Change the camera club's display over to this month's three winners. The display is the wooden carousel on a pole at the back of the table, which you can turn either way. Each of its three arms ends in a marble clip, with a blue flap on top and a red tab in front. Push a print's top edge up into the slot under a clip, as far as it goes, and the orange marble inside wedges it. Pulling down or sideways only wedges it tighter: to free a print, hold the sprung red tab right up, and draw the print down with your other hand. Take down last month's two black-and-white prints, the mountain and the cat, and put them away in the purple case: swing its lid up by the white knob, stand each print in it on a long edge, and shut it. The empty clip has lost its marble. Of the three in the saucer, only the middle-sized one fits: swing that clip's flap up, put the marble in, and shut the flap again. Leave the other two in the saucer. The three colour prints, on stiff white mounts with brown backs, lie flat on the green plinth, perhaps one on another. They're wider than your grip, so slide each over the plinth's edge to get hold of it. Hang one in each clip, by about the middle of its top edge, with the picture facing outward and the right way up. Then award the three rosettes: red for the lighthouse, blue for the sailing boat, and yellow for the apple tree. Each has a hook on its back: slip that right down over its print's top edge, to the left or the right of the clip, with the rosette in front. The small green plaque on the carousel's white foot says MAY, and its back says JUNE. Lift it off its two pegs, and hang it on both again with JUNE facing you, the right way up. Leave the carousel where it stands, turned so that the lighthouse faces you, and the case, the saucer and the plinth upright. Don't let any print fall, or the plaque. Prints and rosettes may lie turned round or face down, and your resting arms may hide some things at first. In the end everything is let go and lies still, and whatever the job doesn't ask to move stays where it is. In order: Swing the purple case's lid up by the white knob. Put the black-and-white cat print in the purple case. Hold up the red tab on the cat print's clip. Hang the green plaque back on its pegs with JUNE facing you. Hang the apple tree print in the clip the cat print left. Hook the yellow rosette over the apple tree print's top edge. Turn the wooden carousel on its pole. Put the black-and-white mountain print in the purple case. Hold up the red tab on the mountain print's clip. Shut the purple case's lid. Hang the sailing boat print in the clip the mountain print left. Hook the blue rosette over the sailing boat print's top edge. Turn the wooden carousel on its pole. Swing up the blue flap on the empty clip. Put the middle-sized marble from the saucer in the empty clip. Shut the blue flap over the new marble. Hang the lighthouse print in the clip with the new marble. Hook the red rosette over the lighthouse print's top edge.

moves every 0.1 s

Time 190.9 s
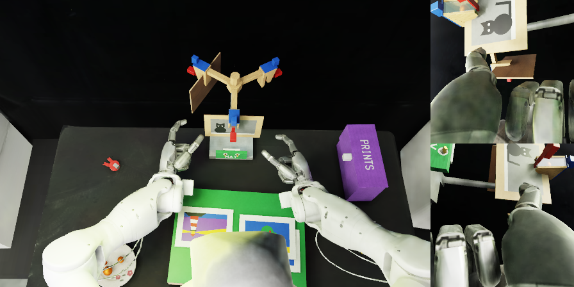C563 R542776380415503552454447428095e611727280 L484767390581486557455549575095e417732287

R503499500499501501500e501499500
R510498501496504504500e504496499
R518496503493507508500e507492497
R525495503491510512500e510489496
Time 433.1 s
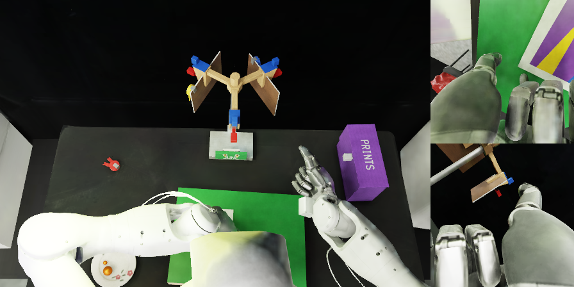C563 R560760369434473570487413453093e620739251 L503786308489594468554533577055e412708293

L499501498500499500540
L500501499499500500531
L501506499499498500516
L502512498499497501505
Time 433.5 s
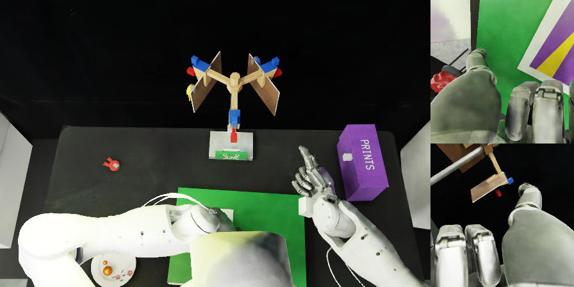C563 R560760369434473570487413453093e620739251 L503788307489594467552534578092e412708293

L502514498500497501500
L502510498500497500500
L499505499
L498503500
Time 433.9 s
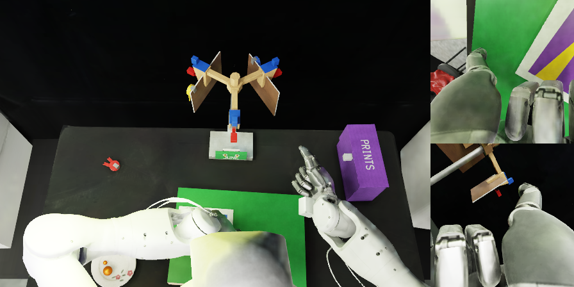C563 R560760369434473570487413453093e620739251 L503791307489594466549534580093e413710293

L498502501
L498502501
L492501502500498501500
L487501504500496501500
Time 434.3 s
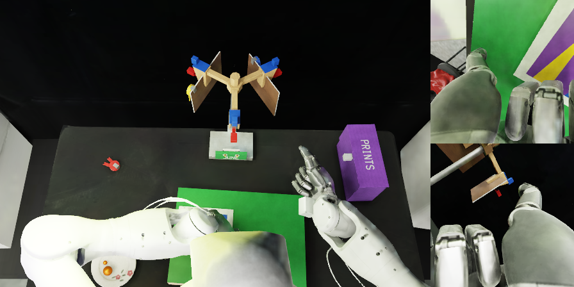C563 R560760369434473570487413453093e620739251 L502791307490593466548535581093e412710292

L485501505500495502500
L485501504500495502500
L489501502500497501500
L490501503500497502500
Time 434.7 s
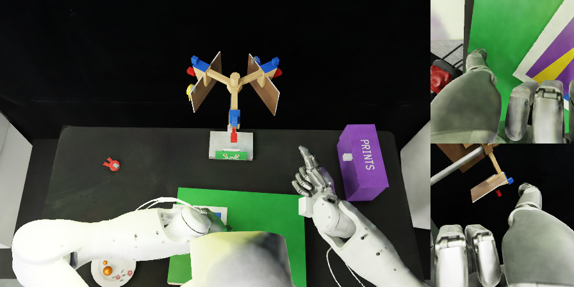C563 R560760369434473570487413453093e620739251 L497791309491593465543535583093e408709290

L488501503500496502500
L487501503500496502500
L488501503500497502500
L489501503500497502500
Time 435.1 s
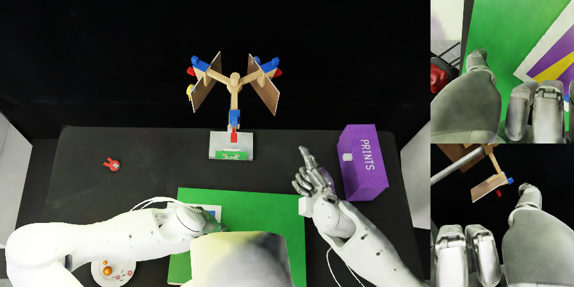C563 R560760369434473570487413453093e620739251 L493791310491593465538536585093e406709288

L491501503500497501500
L494501502
L496501501e500495501
L497497500e500493501
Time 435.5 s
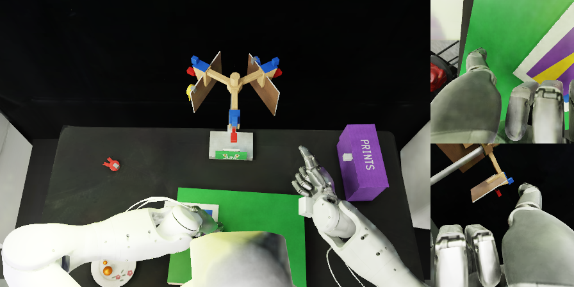C563 R560760369434473570487413453093e620739251 L491791311492593465536536586093e405707287

L499493500
L501489499500500500460
L502487499501500500460
L502486500500499500460
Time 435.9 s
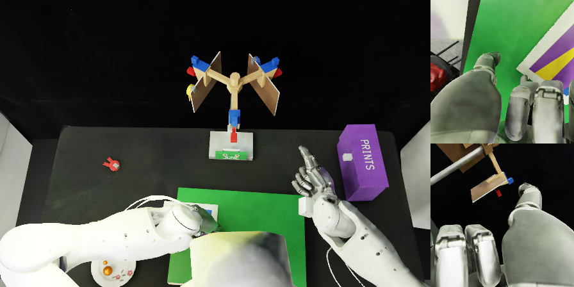C563 R560760369434473570487413453093e620739251 L492786310491593465536536586044e405705287

L501490500500499500471
L500496500500500500487
hold
hold
